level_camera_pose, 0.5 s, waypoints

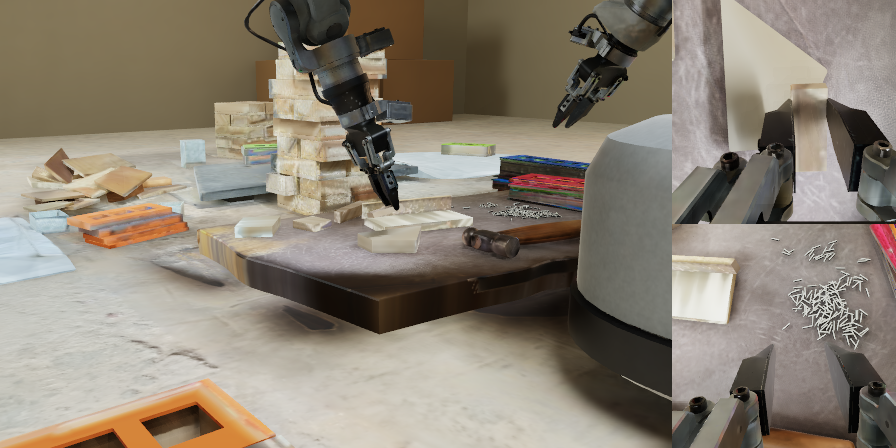R 377 81 1085, -37 80 46, 83 7 55, 31. L 81 187 939, 37 93 -1, 40 -17 -90, 19. Camera 260, 0 23 97, 100 1 0
R594520521463580546583507555031 L520547485537593499540483410019

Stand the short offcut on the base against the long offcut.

R564523517447579531584545529030 L531541502561579508567454441012
